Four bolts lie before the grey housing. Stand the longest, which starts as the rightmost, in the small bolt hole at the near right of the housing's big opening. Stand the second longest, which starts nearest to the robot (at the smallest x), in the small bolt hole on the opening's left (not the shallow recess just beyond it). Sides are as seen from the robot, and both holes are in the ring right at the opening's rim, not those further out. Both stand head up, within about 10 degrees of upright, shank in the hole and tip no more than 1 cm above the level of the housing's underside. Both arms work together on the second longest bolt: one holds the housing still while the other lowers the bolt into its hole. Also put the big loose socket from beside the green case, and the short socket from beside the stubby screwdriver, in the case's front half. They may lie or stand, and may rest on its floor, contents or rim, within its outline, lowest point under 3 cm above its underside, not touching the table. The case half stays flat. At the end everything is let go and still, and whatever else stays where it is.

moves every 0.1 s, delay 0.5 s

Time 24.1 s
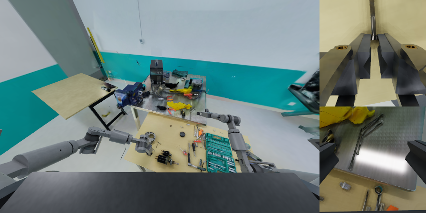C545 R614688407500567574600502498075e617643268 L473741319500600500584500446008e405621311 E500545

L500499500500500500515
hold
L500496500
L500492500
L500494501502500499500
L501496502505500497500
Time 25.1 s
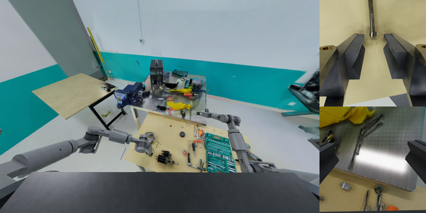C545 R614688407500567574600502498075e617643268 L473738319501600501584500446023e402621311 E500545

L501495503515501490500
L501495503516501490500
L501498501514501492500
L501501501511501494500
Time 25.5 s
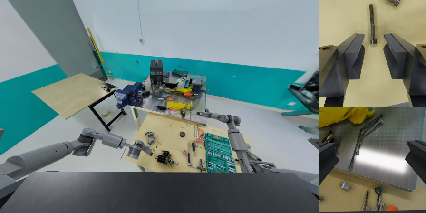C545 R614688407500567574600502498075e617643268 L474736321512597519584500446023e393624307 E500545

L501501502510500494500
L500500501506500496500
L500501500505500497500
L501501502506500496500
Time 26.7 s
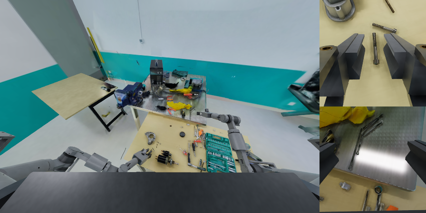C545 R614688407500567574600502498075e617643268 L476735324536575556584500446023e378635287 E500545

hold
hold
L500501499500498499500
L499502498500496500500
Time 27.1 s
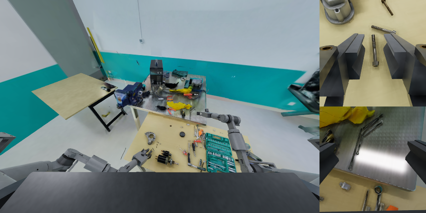C545 R614688407500567574600502498075e617643268 L476735325538571559584500446023e378636284 E500545

L499501498500496500500
L500502499
L500503499
L500503499500499500500
L500503500
L500503500500498500500
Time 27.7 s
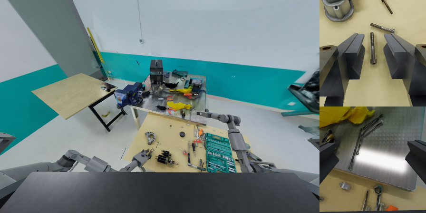C545 R614688407500567574600502498075e617643268 L477736324536571560586500449023e379637283 E500545

L500503499
L500503498
hold
L500501500
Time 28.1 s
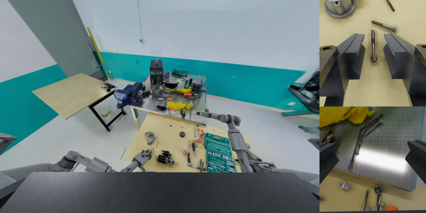C545 R614688407500567574600502498075e617643268 L476737324535571561587500450023e380637282 E500545

L500502500
L500503500
L500503500
L500503500
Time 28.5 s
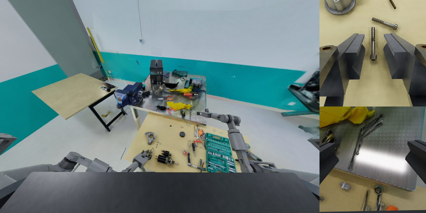C545 R614688407500567574600502498075e617643268 L476738324534571562587500451023e381638281 E500545

hold
hold
hold
hold
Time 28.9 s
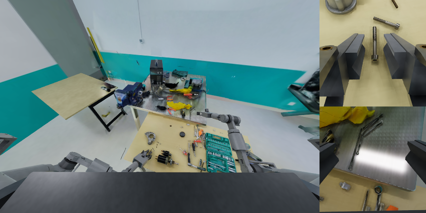C545 R614688407500567574600502498075e617643268 L476739324534571562588500452023e382638281 E500545

hold
hold
L500500500500500500476
L500500500500500500476
L500500500500500500486
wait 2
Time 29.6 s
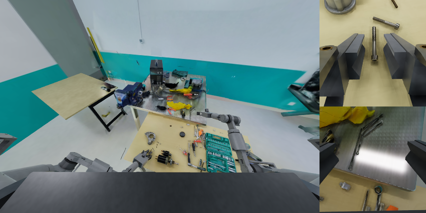C545 R614688407500567574600502498075e617643268 L476739324534570562587500452023e382638281 E500545

hold
L500491500
L500483500
L500480500
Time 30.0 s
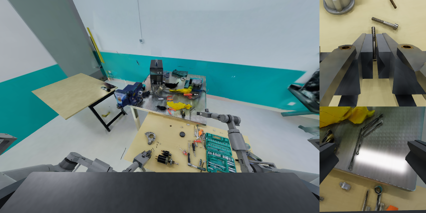C545 R614688407500567574600502498075e617643268 L476739324535570562587500452004e382638281 E500545

L499479500
L499488501
L499497502
hold
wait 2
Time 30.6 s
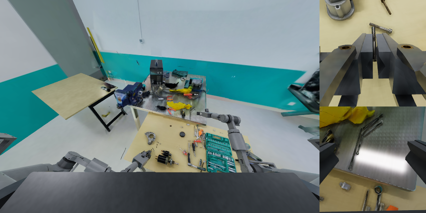C545 R614688407500567574600502498075e617643268 L476732322535571561587499451004e379637282 E500545

Le500500500
L501500501501502501496e500500502
L503499502502505503496e501499504
L504498503503507505496e501498506
L505497503504510506496e501497508
L506496504506512506496e500496510
L506496506507513508496e501496511
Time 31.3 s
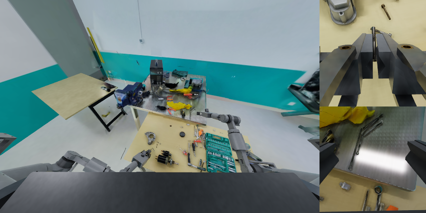C545 R614688407500567574600502498075e617643268 L476731323535571562587500451004e379637283 E500545

L507496507507515510496e502495513
L507496507508517510496e501494515
L507496507509518511496e501493515
L507496508510519512496e502493516
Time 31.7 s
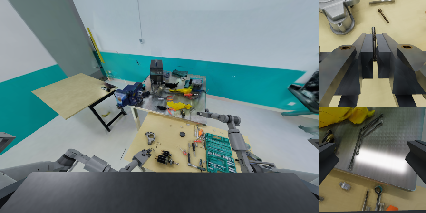C545 R614688407500567574600502498075e617643268 L478730325537570561579511440004e379636286 E500545

L507495509511520513496e502491517
L505495510512521514496e502490518
L505496510512522515496e501490519
L504496510513523515496e501489519
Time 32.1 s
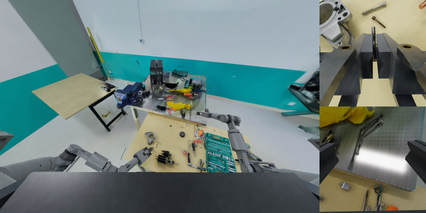C545 R614688407500567574600502498075e617643268 L481728328541569560558531425004e379633292 E500545

L503496510514523515496e501488519
L501497511514523516496e502487519
L501496511515524517496e502487519
L500496512515524517496e502486519
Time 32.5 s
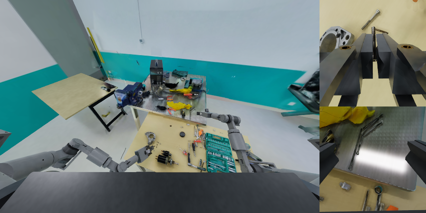C545 R614688407500567574600502498075e617643268 L483726331546568558523554419004e380629299 E500545

L498497512515523517496e502485519
L497497513515523517496e501485518
L496498513515524517496e501484518
L494498514515523517496e501484518
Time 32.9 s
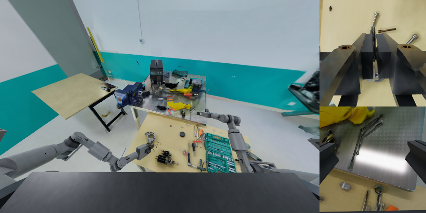C545 R614688407500567574600502498075e617643268 L484725335550567555480571432004e381624306 E500545

L493497514515523517496e501484516
L492497514515522516496e500484516
L491498514515521516496e501484515
L491498514514521516496e501484514
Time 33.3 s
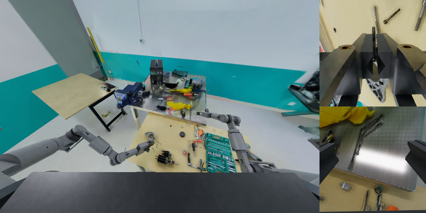C545 R614688407500567574600502498075e617643268 L483724340552568552442573463004e381618314 E500545

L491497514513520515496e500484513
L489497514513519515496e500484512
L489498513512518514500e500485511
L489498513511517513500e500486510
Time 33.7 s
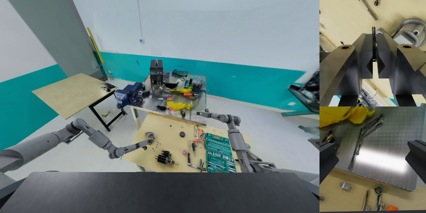C545 R614688407500567574600502498075e617643268 L480723345552569551419559503004e382611321 E500545

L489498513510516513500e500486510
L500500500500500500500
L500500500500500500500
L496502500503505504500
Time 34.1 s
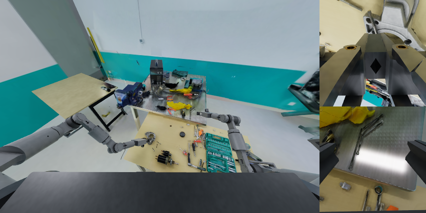C545 R614688407500567574600502498075e617643268 L476722351551571549414536537000e382606325 E500545

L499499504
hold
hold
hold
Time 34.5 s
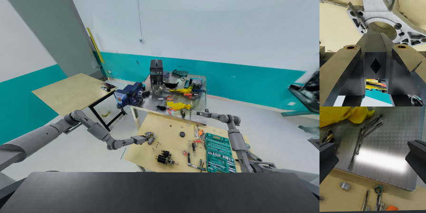C545 R613688407500567574600502498075e617643268 L474722352550572548417526549000e381603327 E500545

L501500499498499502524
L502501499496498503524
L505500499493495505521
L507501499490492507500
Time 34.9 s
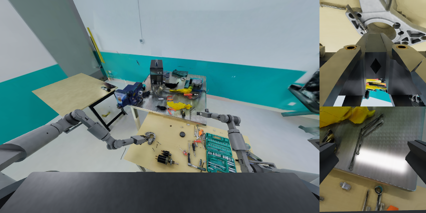C545 R614688407500567574600502498075e617643268 L473721354550571549417523550000e383601328 E500545

L509500499488491507500
L509500498488491507500
L506499499493495505500
L506501500494495505500
L505503499491493506500
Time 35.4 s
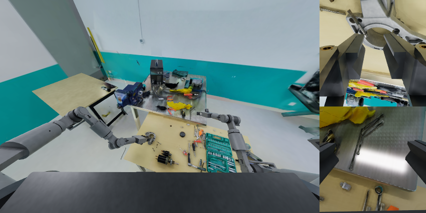C545 R614688407500567574600502498075e617643268 L474723353540580545411522541022e390597331 E500545

L506501499493495504500
L504501500494495504500
L503504499493495505500
L505503500493495505500
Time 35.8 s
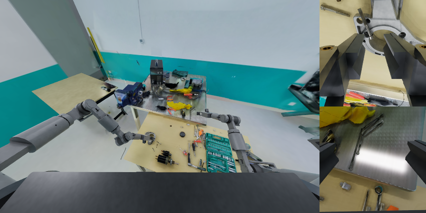C545 R614688407500567574600502498075e617643268 L476724352528589536406518529022e404588336 E500545

L504502500495496503500
L504501500496497503500
L502502500495497503500
L504501499495496503500
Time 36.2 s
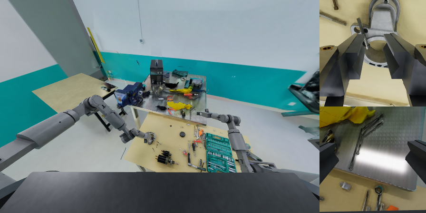C545 R614688407500567574600502498075e617643268 L478724351519594528403514519022e416581336 E500545

L502502500496496503500e531489489
L504501499496496503500
L502500501497498502500
L503501500497497501500e499505499
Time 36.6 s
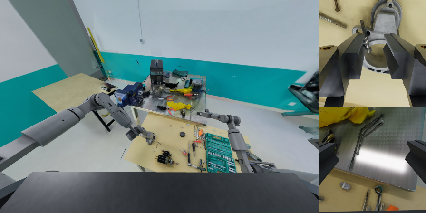C545 R614688407500567574600502498075e617643268 L479726351513597521401510513022e429576334 E500545

L502502500496496502500e492512501
L501503497495495503500
L501503497495495503500
L501503498496496503500
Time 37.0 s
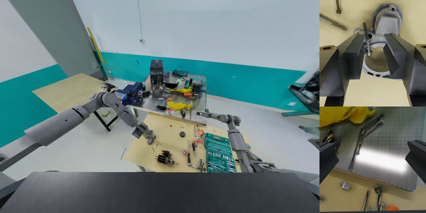C545 R614688407500567574600502498075e617643268 L481726350508598516401507509022e438573330 E500545

L501503498497497502500
L501503498497497501500
L501502499496497502500
L501502499497498502500
